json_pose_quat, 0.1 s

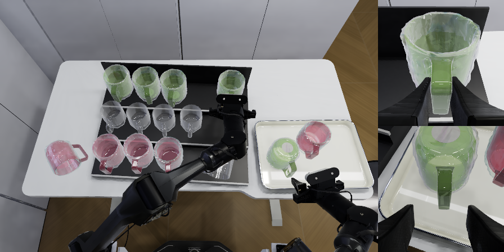R 215 -330 105, 67 22 -71, 30 -95 -1, 50. L 469 -122 150, 90 -5 -42, -5 -100 0, 18. Camera -7 -7 881, 46 3 -89, 2 -100 -2
{"right": {"position": [0.215, -0.330, 0.105], "rotation": [0.062, -0.915, -0.138, -0.373], "gripper": 0.050}, "left": {"position": [0.469, -0.122, 0.150], "rotation": [0.014, 0.843, -0.023, 0.537], "gripper": 0.018}}

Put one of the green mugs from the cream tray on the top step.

{"right": {"position": [0.217, -0.334, 0.106], "rotation": [0.053, -0.916, -0.129, -0.376]}, "left": {"gripper": 0.000}}
